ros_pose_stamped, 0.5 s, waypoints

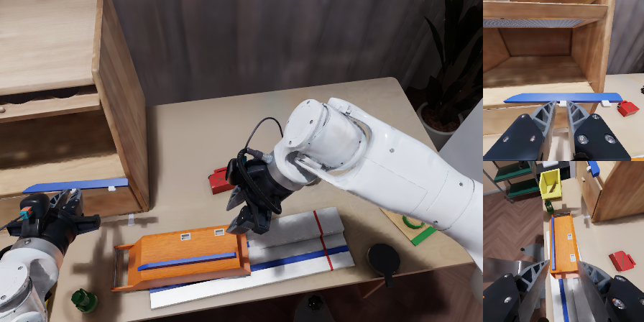R 365 -37 198, -8 57 -82, 98 -11 -17, 46. L 449 263 205, 90 -6 -43, -7 -100 0, 13. Camera 88 -12 817, 54 -8 -84, -14 -99 0
right_pose: {position: {x: 0.3650, y: -0.0365, z: 0.1975}, orientation: {x: -0.726, y: -0.618, z: -0.162, w: 0.256}}
right_gripper: {position: 0.0455}
left_pose: {position: {x: 0.4493, y: 0.2625, z: 0.2052}, orientation: {x: 0.846, y: -0.029, z: 0.532, w: 0.019}}
left_gripper: {position: 0.0134}

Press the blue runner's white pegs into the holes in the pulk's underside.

right_pose: {position: {x: 0.4180, y: -0.0494, z: 0.2473}, orientation: {x: -0.751, y: -0.540, z: -0.146, w: 0.351}}
right_gripper: {position: 0.0449}
left_pose: {position: {x: 0.4414, y: 0.1161, z: 0.2238}, orientation: {x: 0.670, y: -0.121, z: 0.730, w: 0.061}}
left_gripper: {position: 0.0000}
